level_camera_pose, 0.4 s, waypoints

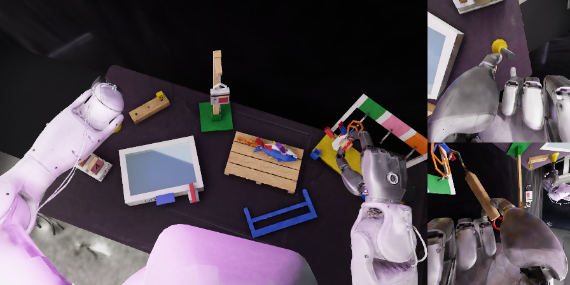R 304 694 241, -21 65 73, -57 53 -63, 16, tips -47 -81 193, -46 -107 194, -27 -77 97, -7 -80 91, 11 -88 81. L -334 905 434, -50 87 -2, -5 0 100, 35, tips -50 73 194, -49 116 195, -27 77 97, -6 80 92, 12 87 83. Camera 1032, 0 94 34, 100 0 0
R576674310479565573443553437016t500500500i500500500m500500500r500500500l500500500 L417726358450587498495500600035t500500500i500500500m500500500r500500500l500500500

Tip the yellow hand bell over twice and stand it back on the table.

R575673309479565573443553437000t500501500i500501500 L417726358450587498495500600037i500499500
